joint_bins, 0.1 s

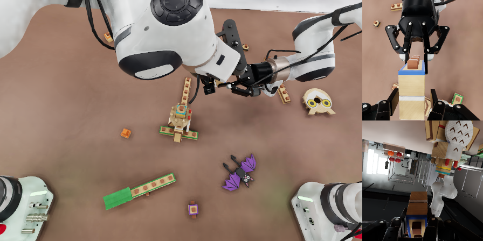R joints 7 21 6 -135 91 89 12, 371 -142 239, -25 97 6, -95 -23 -22, 32. L joints -34 17 -32 -108 25 143 -1, 352 -95 277, 27 -30 -91, -95 -22 -21, 53. Camera 5 1 790, 37 -2 -93, 2 -100 3

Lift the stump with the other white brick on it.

128 128 128 128 128 128 128 0 128 128 128 128 128 128 128 151
